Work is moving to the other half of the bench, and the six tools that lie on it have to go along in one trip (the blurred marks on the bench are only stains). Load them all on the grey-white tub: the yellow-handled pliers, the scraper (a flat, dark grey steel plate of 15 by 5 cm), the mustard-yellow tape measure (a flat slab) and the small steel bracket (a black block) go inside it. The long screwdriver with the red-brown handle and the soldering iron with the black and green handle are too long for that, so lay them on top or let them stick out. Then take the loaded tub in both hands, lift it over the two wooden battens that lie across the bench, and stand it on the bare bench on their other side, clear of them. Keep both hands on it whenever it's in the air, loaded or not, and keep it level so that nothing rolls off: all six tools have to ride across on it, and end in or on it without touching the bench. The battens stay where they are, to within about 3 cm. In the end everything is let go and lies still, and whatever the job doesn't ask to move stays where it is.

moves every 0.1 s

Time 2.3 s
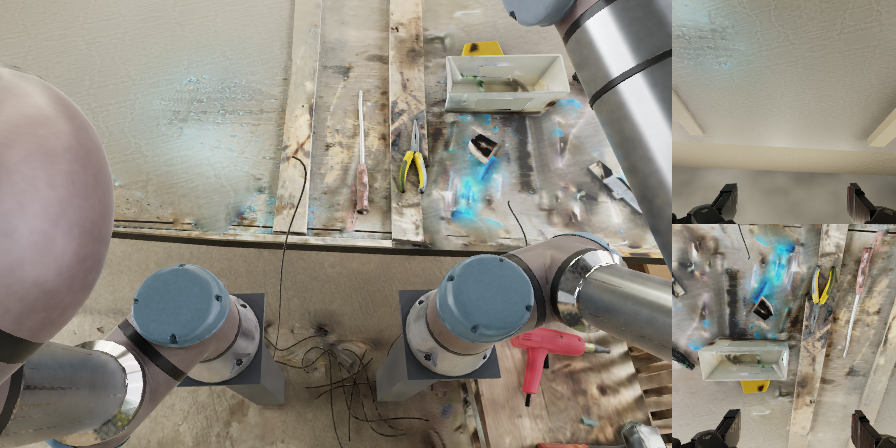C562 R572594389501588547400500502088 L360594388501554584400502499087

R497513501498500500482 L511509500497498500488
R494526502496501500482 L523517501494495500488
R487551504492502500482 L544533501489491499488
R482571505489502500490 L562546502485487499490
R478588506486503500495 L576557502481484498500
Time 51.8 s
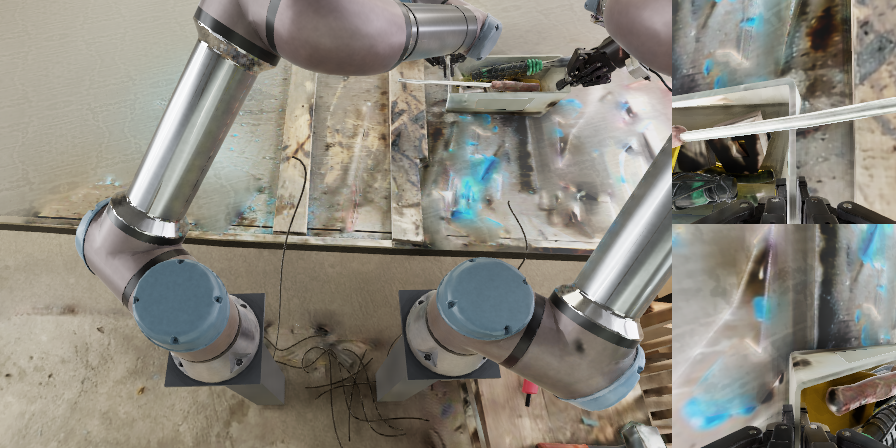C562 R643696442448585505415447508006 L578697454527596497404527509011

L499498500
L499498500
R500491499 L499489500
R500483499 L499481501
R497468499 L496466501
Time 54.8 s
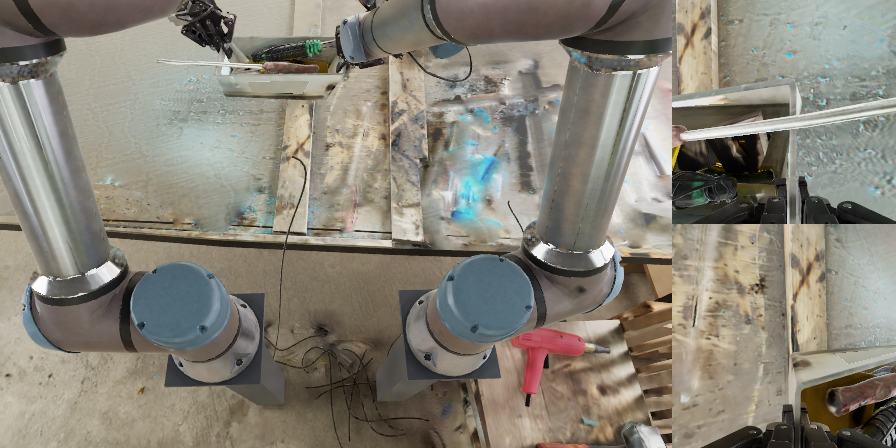C562 R507682442448585505415448509006 L442683454527596496404527509011

R394498499 L392498499
R394499499 L392498499
R394499499 L391498499
R393499499 L391498499
R396499498 L394499499
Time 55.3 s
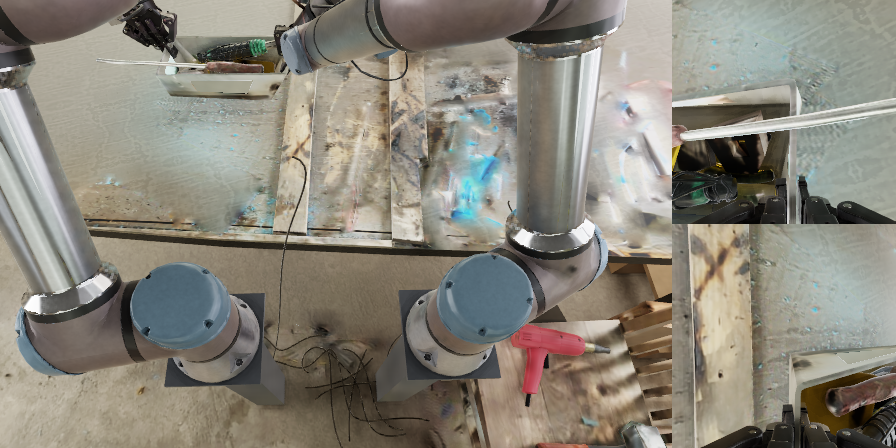C562 R475682442448585505415448509006 L410683454527596496404528509011

R398500498 L396500498
R416511499 L414511499
R434521499 L432521499
R457529500 L454529500
R474534500 L472533500
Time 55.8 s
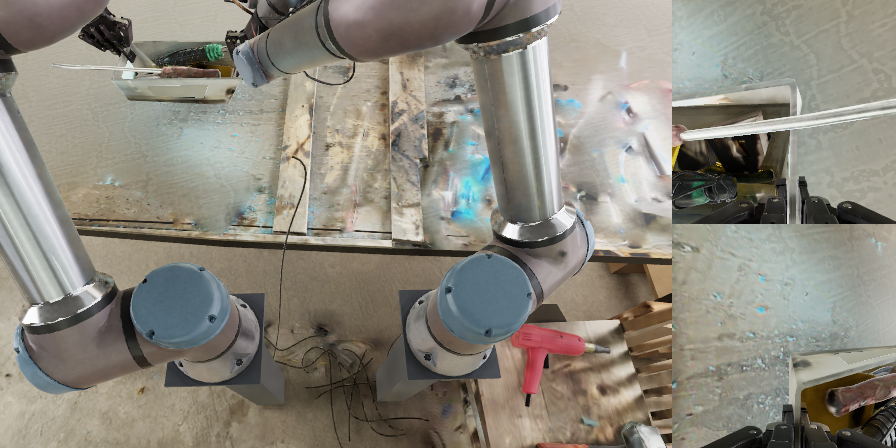C562 R452687441448585505415448509006 L387688454528596496404528509011

R486532501 L484532501
R493529501 L491528501
R497520501 L495520501
R499513501 L497513501
R500507501 L498507501
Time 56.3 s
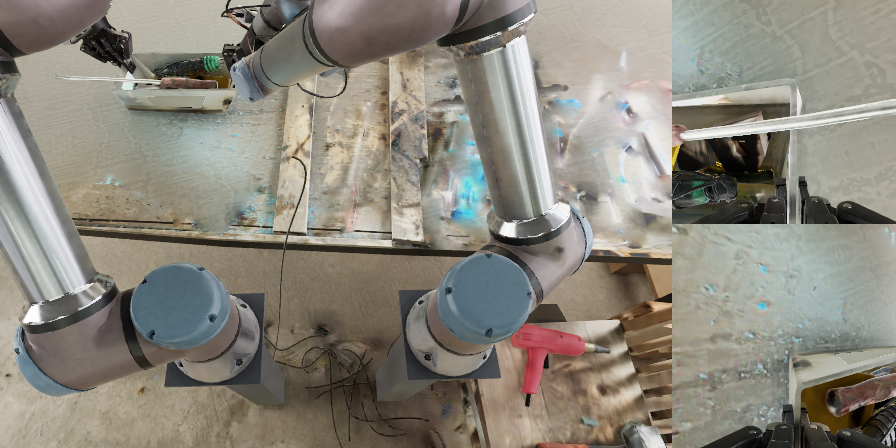C562 R449694442448585505415448509006 L384695454527596496404528509011

R500503501 L498503501
L498501501
L498500501
L498500500
L498499500
R500501501 L498502501
R500503501 L498505501
R500502501 L498504501
R500502501 L498504501
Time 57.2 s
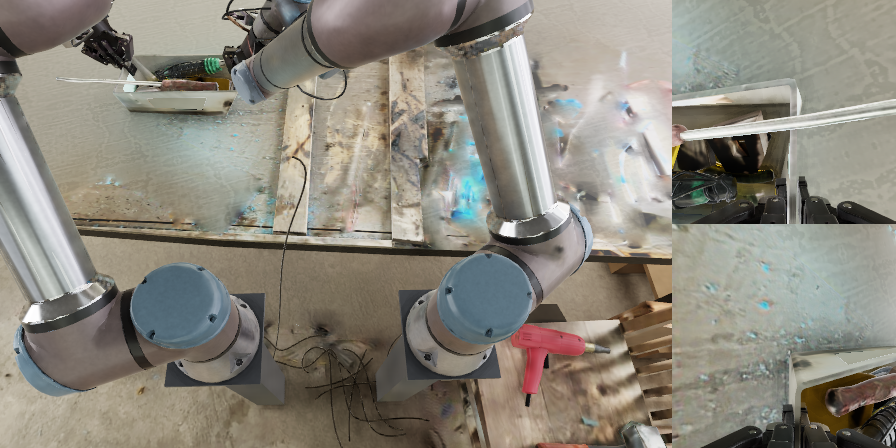C562 R449695442448585505415448509006 L384697454527596496404528509011

R500501501500500500523 L498502501501500501517
R500501501500500500523 L498502500501500501517
R500500501500500500523 L498502500501500501517
R500500501500500500523 L498502499501500501517
R508487500500500500513 L495486500500500500508
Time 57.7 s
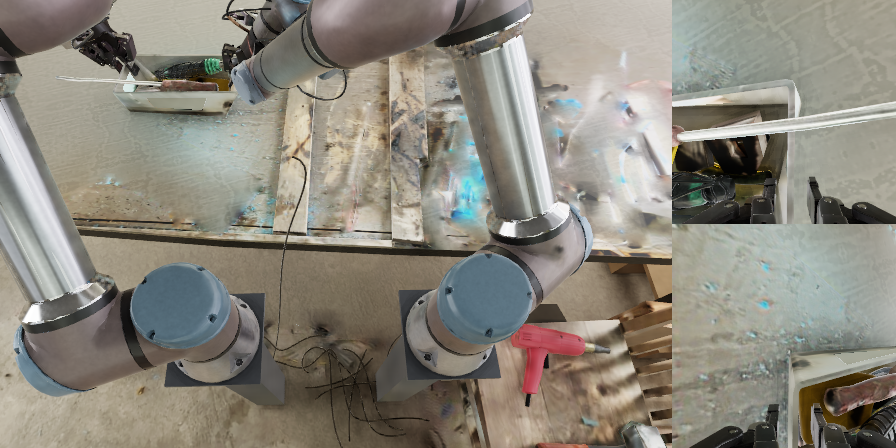C562 R449696442448585505415447509029 L384697454527596497404527509028

R516474499 L491470501
R528455498 L486448502
R537439498 L481429503
R538438497 L481428503
R536441497 L482432502
